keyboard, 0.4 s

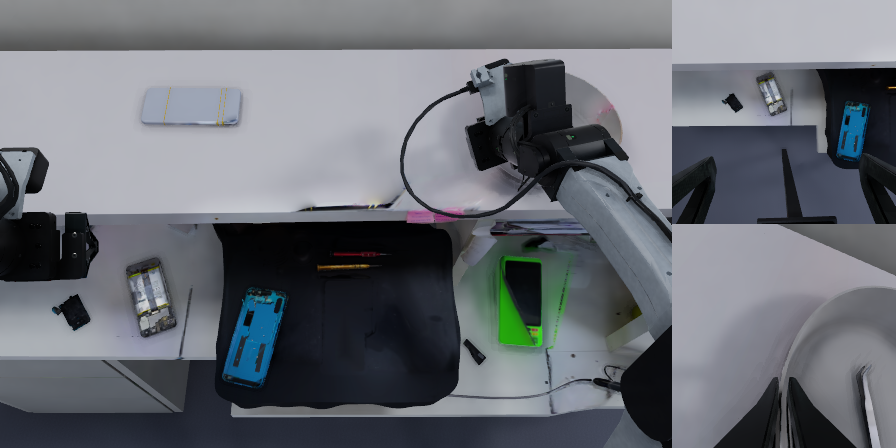R 246 627 516, -3 69 72, 93 -24 26, 8. L -313 542 268, 2 89 45, 100 -3 2, 98. Camera 856, 2 87 49, 100 -3 0

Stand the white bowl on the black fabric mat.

R> a6 r33 s11 i1 x8
